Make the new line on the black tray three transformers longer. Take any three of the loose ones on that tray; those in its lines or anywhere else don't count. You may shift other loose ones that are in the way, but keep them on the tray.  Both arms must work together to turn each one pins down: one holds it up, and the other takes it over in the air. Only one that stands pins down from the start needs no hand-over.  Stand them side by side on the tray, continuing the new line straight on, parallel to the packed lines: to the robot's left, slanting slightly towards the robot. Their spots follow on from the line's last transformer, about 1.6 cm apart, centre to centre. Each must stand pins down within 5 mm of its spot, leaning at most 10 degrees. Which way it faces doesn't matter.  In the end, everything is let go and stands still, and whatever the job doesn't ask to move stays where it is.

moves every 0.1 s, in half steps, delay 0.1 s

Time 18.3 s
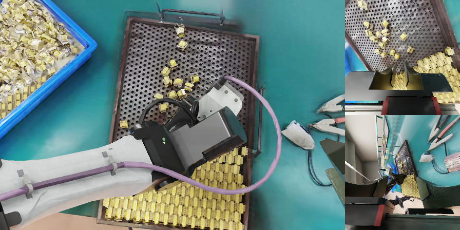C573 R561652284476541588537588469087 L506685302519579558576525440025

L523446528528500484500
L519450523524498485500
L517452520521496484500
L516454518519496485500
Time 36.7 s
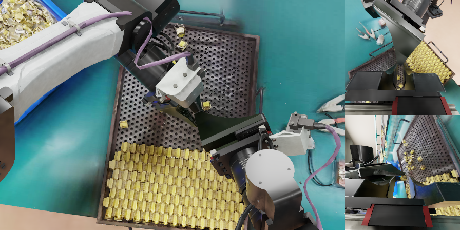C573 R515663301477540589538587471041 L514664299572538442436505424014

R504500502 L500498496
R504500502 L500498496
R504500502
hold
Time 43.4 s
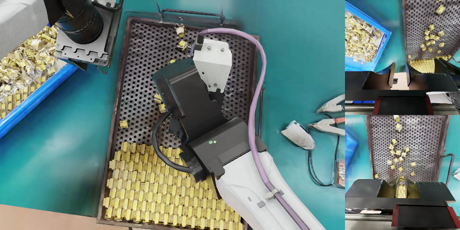C573 R508673308497579562599512489016 L469660324507598518598497478033

R520538461481498481490 L481480538517488504500
R520538461481498481490 L483480537514490503500
R520538461484498482490 L483480537514492503500
R520536461484498482490 L483480537515492502500
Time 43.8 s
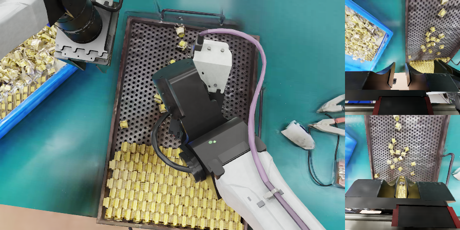C573 R508673307497579561599512489016 L468660324505598518598498481033

R520536461484498482490 L484480539515492502500
R519536462484498482490 L484480539515492502500
R519536462484498482490 L484480539515492502500
R519536462484496482490 L484480539515492502500
R519536462482496483490 L484480539515492502500
R519536462482496483490 L488480536515494502500
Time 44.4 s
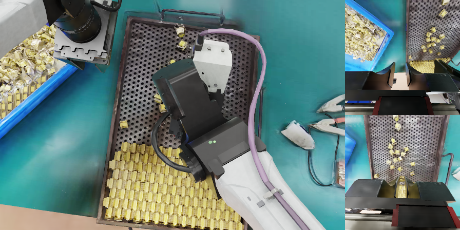C573 R508673307498579561599511489016 L467659325505598519598499483033

R519536462482498483490 L494484528513496501500
R517536460482498483490 L501490516507498500500
R517536460482498483490 L503494512
R519536462482498483490 L505494511
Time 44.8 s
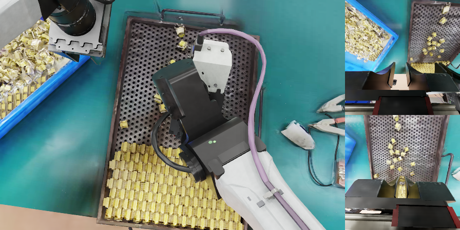C573 R508673307498579561599511489016 L466658328503597523599501485033

R519536462482498483490 L504498510
R519536462482498483490 L503498508
R517536460482498483490 L503498508
R517536460482498483490 L503498508
R515532464483498485490 L503498508
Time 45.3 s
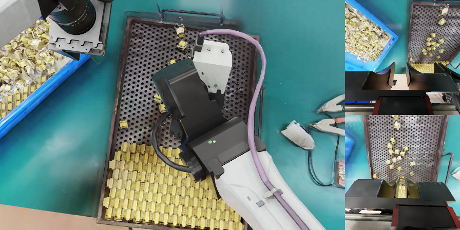C573 R509674307499580561599510489016 L466657328503597523599500485033

R515528467487498487490 L503498508
R513526468487498487490 L503498508
R511526469487498487490 L503498508
R511526469487496487490 L503500505
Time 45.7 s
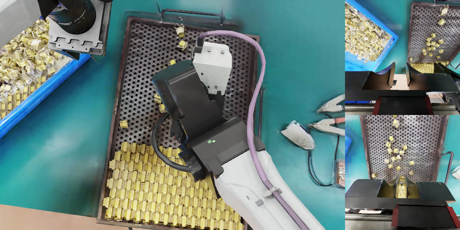C573 R509674306499580560599509489016 L466657328503597524599501485033

R511526469487496487490
R511526469487498487490
R511526469487498487490
R507520467486498490490
R504516465486496492490
R504516465486496492490
R505516466486496492490
R505516466486496492490
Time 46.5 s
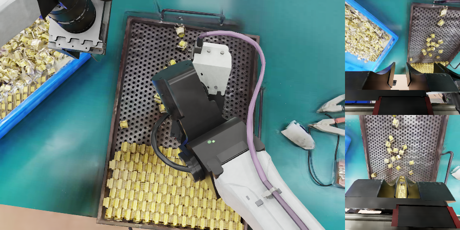C573 R509674306500580560599509489016 L466657328503597524599501485033

R503516467486496492490
R503516467486496492490
R504514469487496491490
R503516467487496491490
R503516467487496491490
